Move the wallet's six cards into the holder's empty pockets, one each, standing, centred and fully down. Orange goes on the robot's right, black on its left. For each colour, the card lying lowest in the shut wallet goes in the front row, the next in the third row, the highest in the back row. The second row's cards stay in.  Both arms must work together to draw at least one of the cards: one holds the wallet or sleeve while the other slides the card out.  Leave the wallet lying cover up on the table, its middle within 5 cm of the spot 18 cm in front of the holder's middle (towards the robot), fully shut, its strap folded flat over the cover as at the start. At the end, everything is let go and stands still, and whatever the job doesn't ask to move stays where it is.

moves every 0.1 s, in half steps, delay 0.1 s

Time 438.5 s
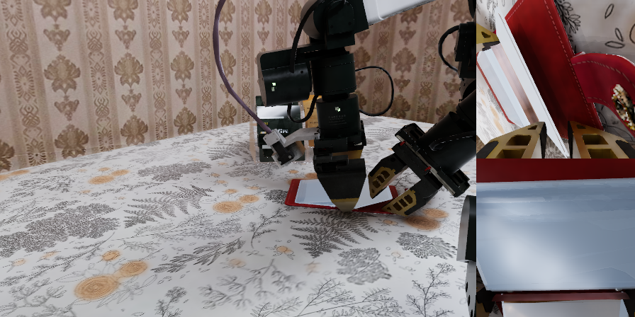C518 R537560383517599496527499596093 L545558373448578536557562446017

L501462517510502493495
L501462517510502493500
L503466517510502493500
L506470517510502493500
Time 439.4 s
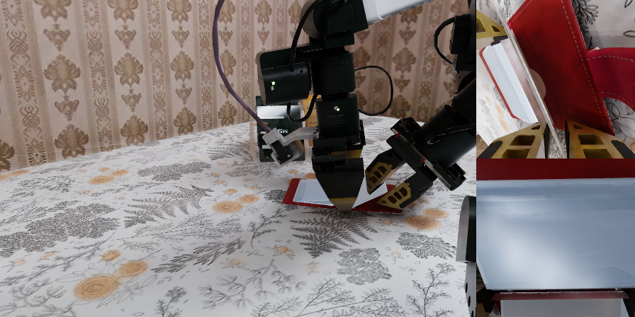C518 R537560383516599496528499596093 L543556373448578536557562447013

L510480515508502494500
R504502501 L509488514506502497500
R504502501 L508492512
R504502501 L506492511
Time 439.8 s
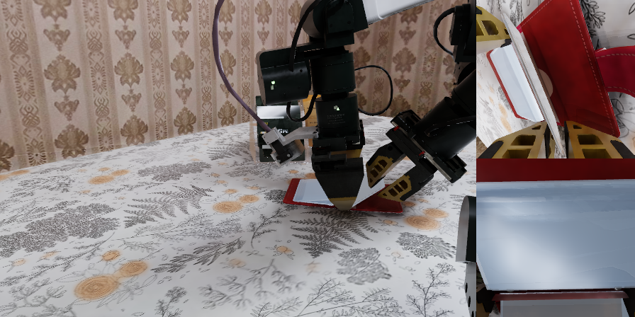C518 R536560383516599496528499596093 L544554374450578537558562447012

R504502501 L506492511
R504502501 L505494510
R504502501 L503494508
R504502501 L503494508
R504502501 L503496508
R504502501 L502496507
R504502501 L502496507
R504502501 L503496506
R504502501 L503498506
R503502500 L502498504
R503502500 L499498504
R503502500 L500498503
R503502500 L500500503511496502500
R503502500 L501502501520492505500
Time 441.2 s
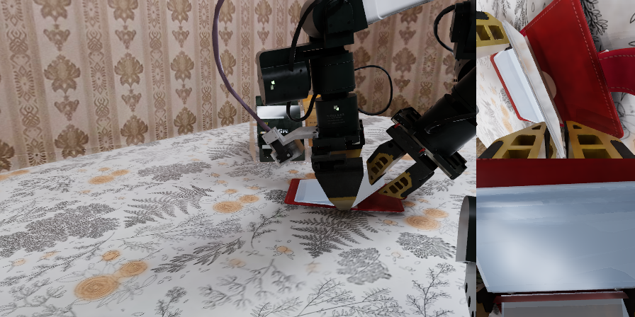C518 R536560383516599496528499596093 L544553375451578538558562448012

R503492500 L497504500529488507500
R501478501 L494510489529486510500
R497470503500498503500 L488514483527484512500
R494462503500498506500 L478518474520482513500
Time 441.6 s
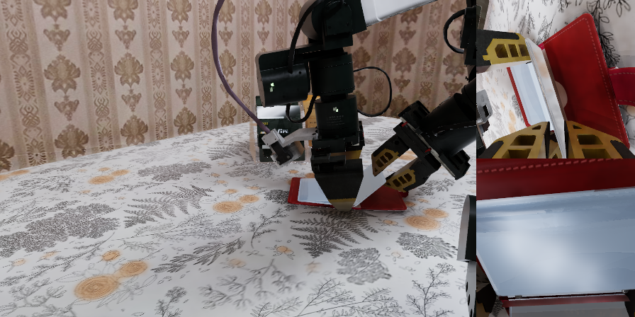C518 R536560383517599496528499596093 L547551379449571549560570460012

R481462509503498517492 L475522468518482516500
R469460512505498524492 L472526466515482516500
R469460512507498525495 L472530463508486515500
R468464514507498525495 L472534463506486517500
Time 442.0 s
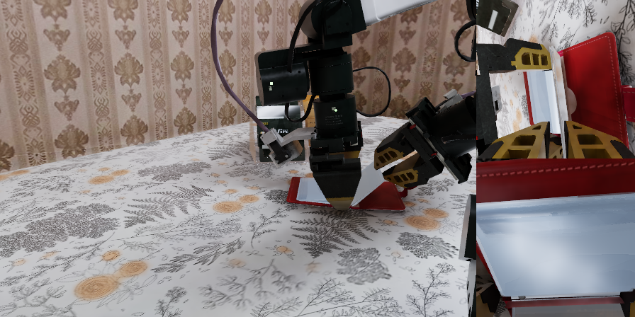C518 R536560383515599496528500596087 L547549380445562556560576475012

R465466517510498528495 L470536461506486517500
R465466517508498527500 L472540460501488517500
R468472517508496524500 L472544460494490516500
R467478515508496521500 L473546459488492516500
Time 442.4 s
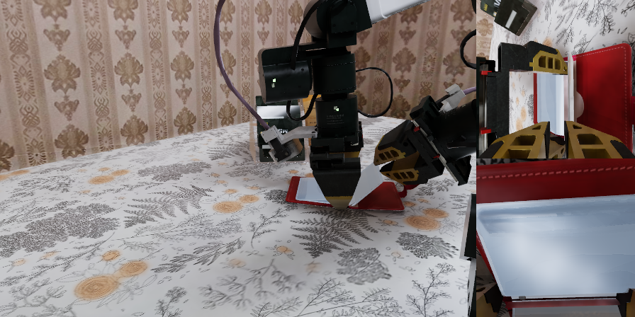C518 R535560383512599496529500596083 L547548381442556559561578486012

R467478515508498521500 L474546457485494516500
R465484517508498521500 L474548457482496516500
R465490517508498521500 L474548457481496515500
R464492515508496521500 L476542461482498513500
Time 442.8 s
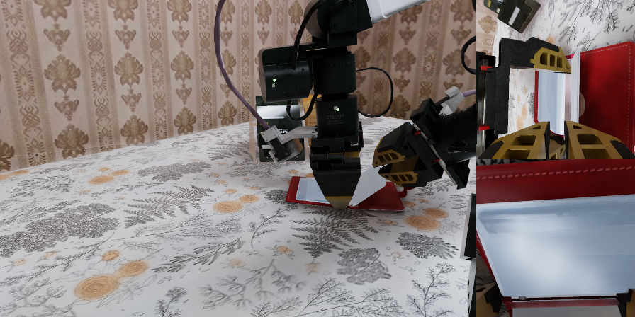C518 R535560383512599496529500596083 L546549380439554559559580488012

R464492515508496521500 L485524472489498509500
R465490517508496521500 L491510483492500506500
R465490517508496521500 L495504490494500503500
R464492515508496521500 L495502493
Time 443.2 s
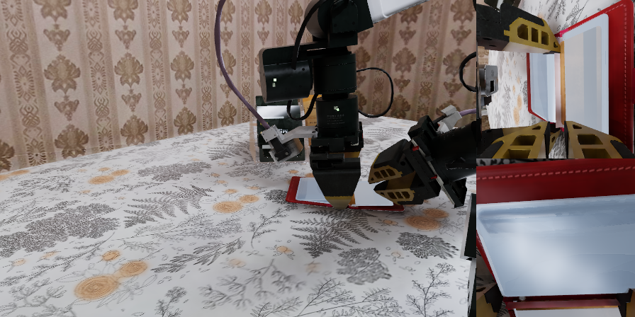C518 R535560383511599496529500596083 L544553377437554556557581485012

R465492517506496520500 L497502494
R465492517506496520500
R464492515506496520500
R464492515506496520500
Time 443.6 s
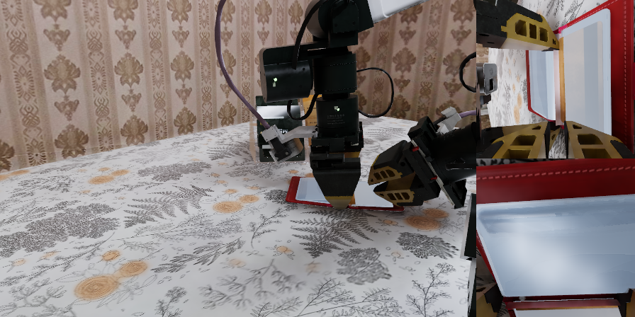C518 R535560383511599496529500596083 L543553376437554555556581484012

R464492515506496520500
R465492517506496520500
R465492517506496520500
R471492514506496517500 L510500501491512497500
R476492511505498513500 L518500498483524498500
R482494508503498511500 L528498496474534495500
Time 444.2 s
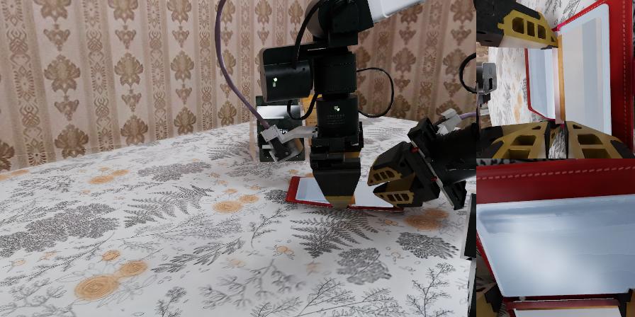C518 R535560383511599496529500596083 L543554375437555554554582481012

R487494505502498507500 L537494499473540491500
R494494503502498504500 L543490504473544488495
R500496500500500500500 L544496503470546488495
R500496500 L540506501467548488500
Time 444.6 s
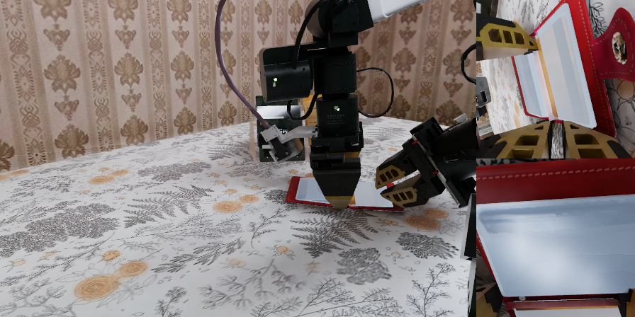C518 R535560383511599496529500596083 L546554374446563556550578462007

R500496500 L535512500467548488500
R497490500 L530518500467548488495
R496484502 L526518502470546488495
R496480502 L524518506478536488500
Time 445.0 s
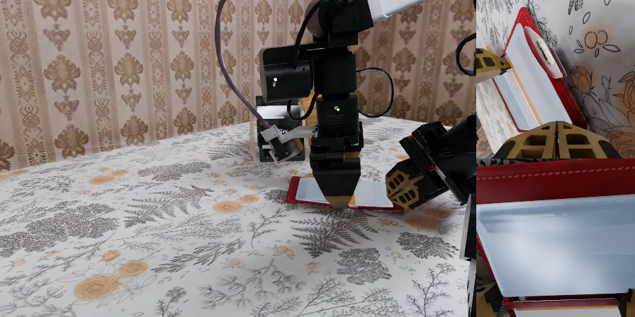C518 R535560383511599496529500596083 L549556373456572554544570443000

R497474500 L524516509488528486500
R497474500 L524516512495520487500
R497476500 L522518512501514487500
R497476500 L520516513501510487500
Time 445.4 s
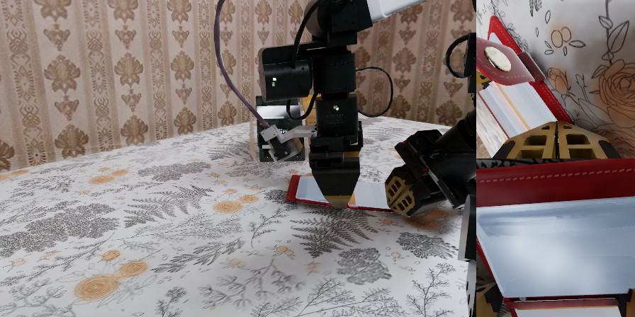C518 R535560383511599496530500596083 L549559372462577551536563431000

R500476503503496508506 L520516513502508486500
R504476504503494514506 L520516513501508487500
R509476505506494520507 L522516512502508486500
R512478511508492521500 L522516512502508486500
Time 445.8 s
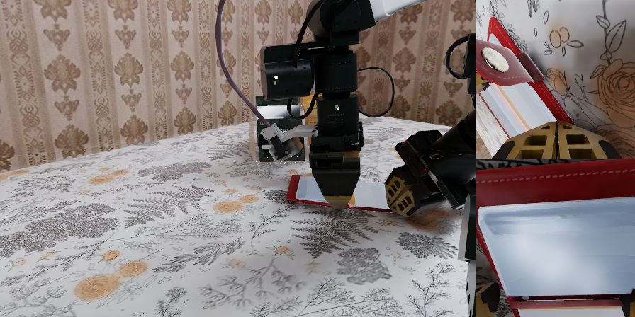C518 R535560383508600496529502596088 L549559372462577552535563431000

R513478512511492518505 L519516512501506484500
R517478514513490518500 L522516512501506484500
R517478514513492512500 L522516512501506484500
R518478516510492507500 L522516512499506486500
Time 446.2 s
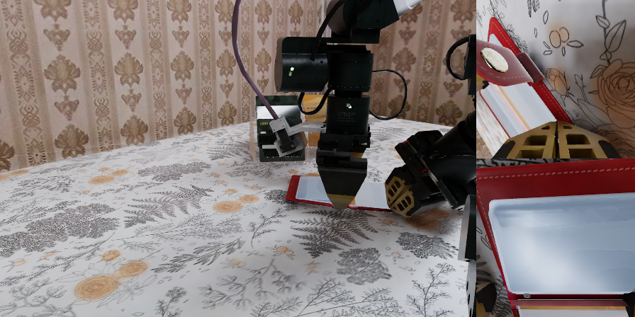C518 R535560383499600496528504596092 L549559372462577552535564431000

R517478514510494501500 L522516512499506486500
R517478514508494500500 L522516512499506486500
R517478514508494500500 L522516512499506486500
R517478514508494500500 L522516512499506486500
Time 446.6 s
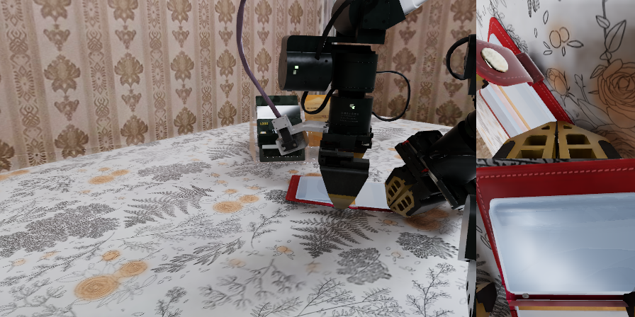C518 R535560383496600497527503596093 L549559372462577552535564431000

R517478511508496500500 L522516512499506486500
R514478505 L522516512499508486500
R509480503 L520516511499508486500
R497480497 L520516511499506486500
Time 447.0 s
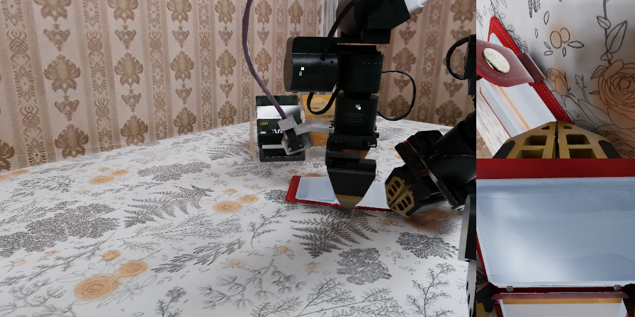C518 R537560385498600501525499597093 L549559372462577552535564431000

R493482496 L520516511499506486500
R491486495 L520516511499506486500
R491490497 L520516511499506486500
R491494497 L520516511499506486500
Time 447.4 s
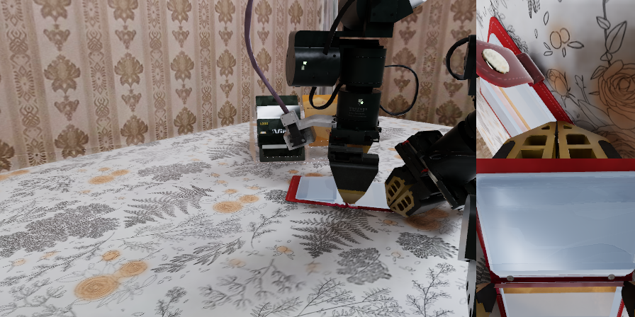C518 R538558385498600502525499597093 L549559372462576552534564431000

R491496497 L520516511499506486500
R491496497 L520516511499506486500
R491496497 L520516511499506486500
R491496497 L520516511499506486500
R494496497 L520516511499506486500
R494498497 L520516511499506486500
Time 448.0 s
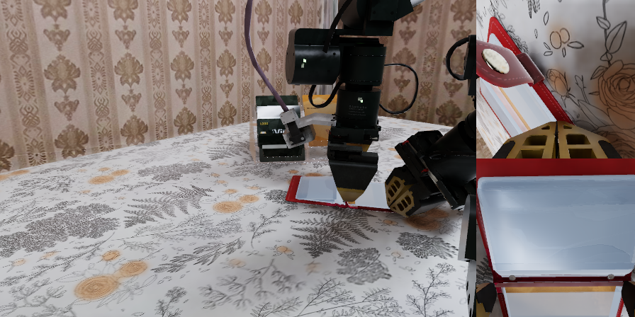C518 R538557385497600502525499597093 L549559372462576552534564431000

L520516511499506486500
L520516511499506486500
L520516511499506486500
L520516511499506486500
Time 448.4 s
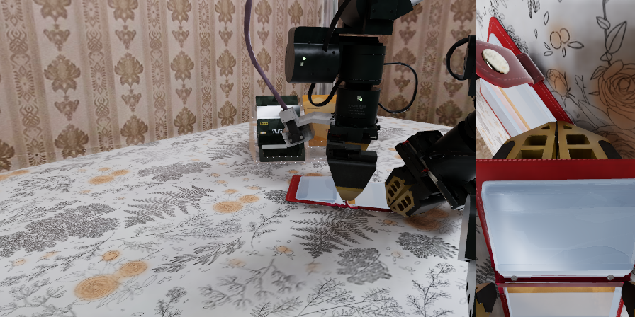C518 R537557385497600502525499597093 L549559372462576552534564431000

L520516511499506486500
L514512508500504489500
L512510505500504492500
L506506503500502497500
L500502500500500500500
L500498500
L503494500
L503488500
L503482500
L504484504501488499500
L507484507507476498500
L509486511508464500500
L510488515513460501500
R501502501502500507500 L508486515514456502500
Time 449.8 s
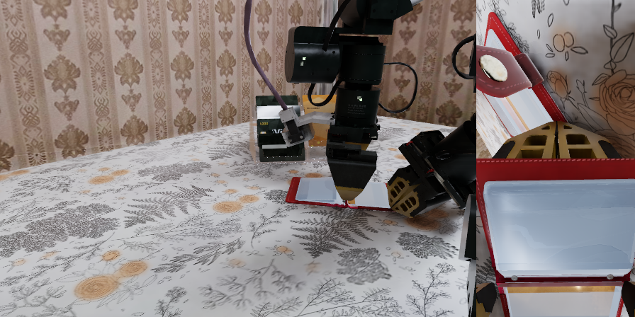C518 R537557385497600502525499597093 L550559372457576549541564435000

R504504501502502513500 L503484514517454502500
R509506503503502517500 L503484511516454504500
R512504505506504520500 L502484510516454504500
R506502503506504522500 L499484504511466502500
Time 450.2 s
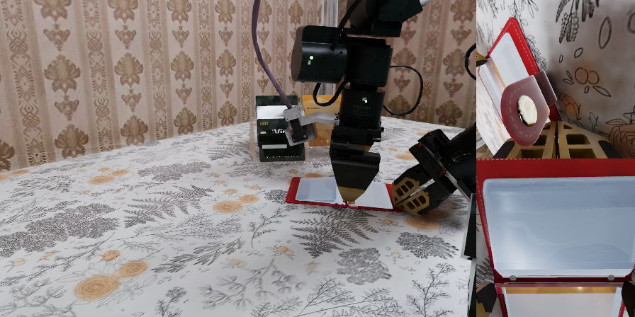C518 R538558385492600502525501597093 L552560375448573544552568449000

R503504503509504525500 L496484502509478503500
R499504501508504518500 L494490497504488504500
R497506503506506511500 L497494503504492504500
R494508503505506507500 L500498506504496504500
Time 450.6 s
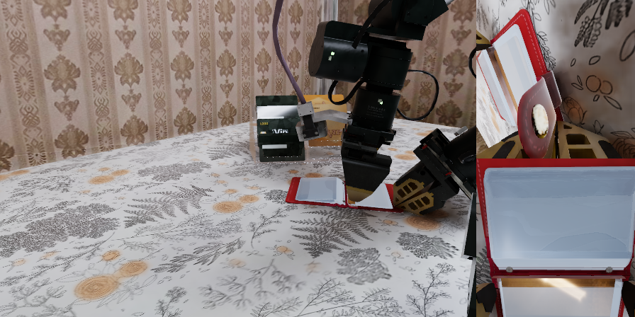C518 R540558385484599503525501597093 L552560375443572540557569456000

R503510506504506504500 L500502506
R509512505504506501500 L500508506
R512512505504506498500 L500512506
R513510504504506498500 L502512504
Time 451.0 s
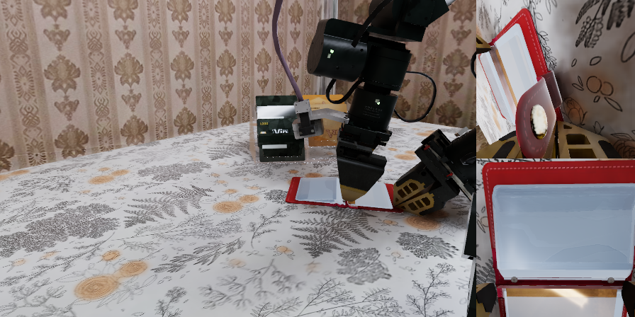C518 R537558385480598504525501597093 L552560375442570541556571458000

R513510504504506498500 L503512503
R513510504504506498500 L501512501
R510508504 L501512501
R506502503 L501512501
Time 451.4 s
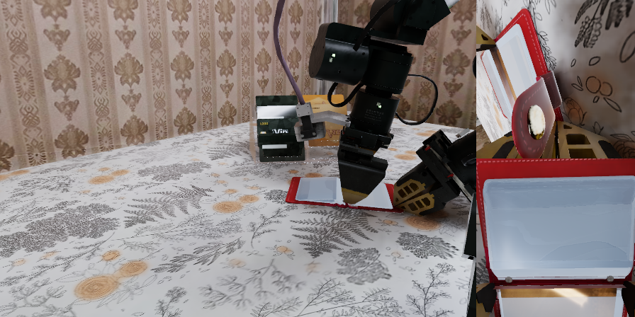C518 R538559386481598505526500597093 L552560375441570541555572458000

L501512501
L501512501
L501512501
L501512501
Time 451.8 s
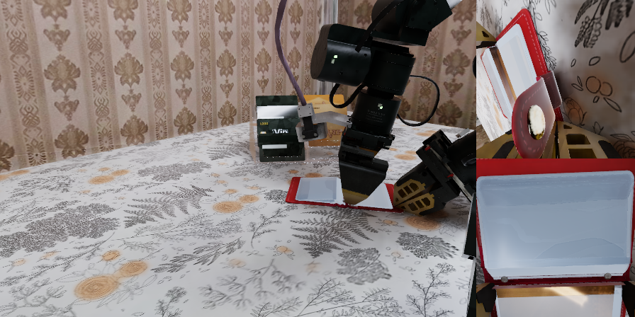C518 R539559386481598506527499596093 L552560375441570541555572458000

L501512501
L501512501
R500502497 L501512501
L501512501
R498500496 L501512501
R497500497 L501512501
L501512501
L501512501
R497502500 L503512503
R496504499 L501512501
R497506500 L501512501
R497508500 L501512501
R497508500 L501512501
R496510499 L501512501
R496510499 L501512501
R496510499 L501512501
R499510499 L503512503
R499510499 L501512501
R499510499 L501512501
R500510500 L501512501
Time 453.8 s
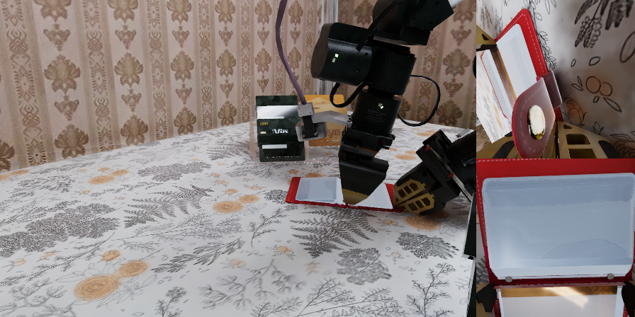C518 R538559385480598506527500596093 L552560375441569541555572458000

R500510500 L501512501
R501510501 L503512503
R501510501 L501512501
R501510501 L501512501
R503510500 L501512501
R503508500 L503512503
R500504500 L501512501
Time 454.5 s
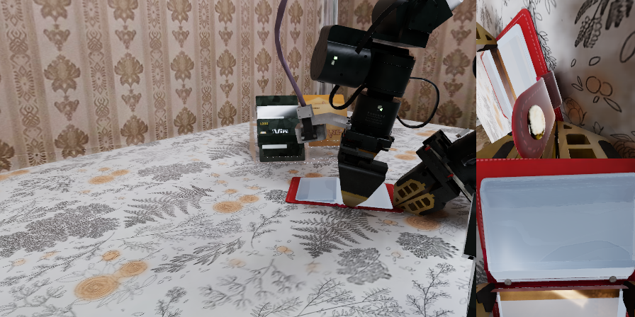C518 R538559385480598506527499596093 L552560375441569541555572458000

L501512501
L501512501
L501512501
R500504500 L501512501
R500504500 L501512501
R500506500 L501512501
R500506500 L501512501
R500506500 L501512501
R500506500 L501512501
R500506500 L501512501
R500506500 L501512501
R500504500 L501512501
R501504499 L501512501
R503504500 L503512503
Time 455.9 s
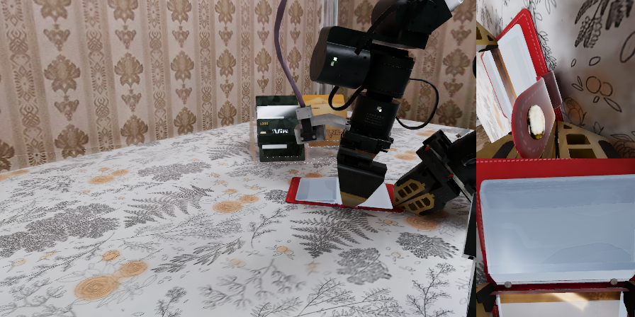C518 R538560385480598506527499596093 L552560375441569541555572458000

R503504500 L503512503
R503504500 L501512501
R503504500 L501512501
R503504500499500499495 L501512501
R503502500499500499495 L501512501
R503502500500500497495 L501512501
R506504500 L501512501
R506502500 L501512501
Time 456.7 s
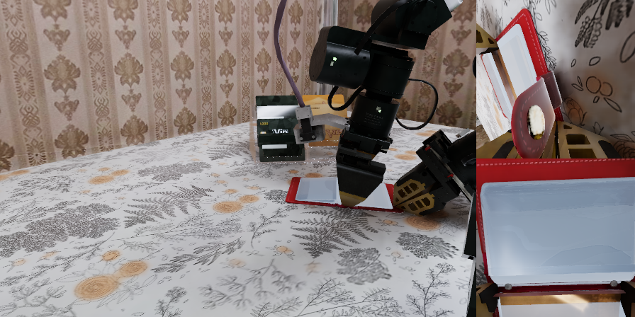C518 R538560385479598506527499596089 L552560375441569541555572458000

R506502500 L501512501
R506502500 L501512501
R506502500 L501512501
R506502500 L501512501
R506502500 L501512501
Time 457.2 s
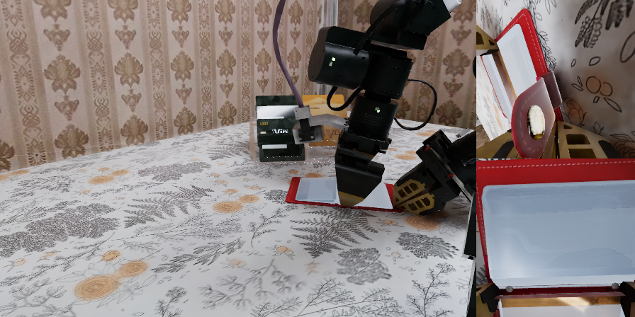C518 R537560385479598506527500596088 L552560375441569541555572458000

R506502500 L501512501
R506502500 L503512503
R506502500 L501512501
R506502500499500499495 L501512501
R504502501499500499495 L501512501
R506502500500498500495 L501512501
R504502501 L501512501
R504502501 L501512501
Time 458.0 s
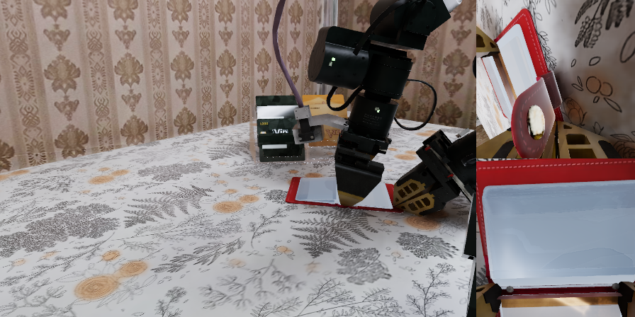C518 R537560385479598506528500596084 L552560375441569541555572458000

R504502501 L501512501
R506502500 L501512501
R506502500 L501512501
R506502500 L501512501
R506502500 L501512501
R506502500 L501512501
R506502500 L501512501
R507502501 L501512501
R507502501 L503512503
R503496500500500497505 L503512503
R501492499500500497505 L501512501
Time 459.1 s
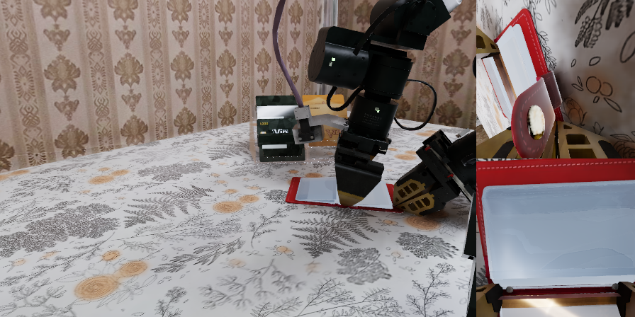C518 R537560385479598506528500596082 L552560375441569541555572458000

R499488499501500499508 L501512501
R501484499501498499505 L501512501
R501480499501498499506 L501512501
R500478500 L501512501
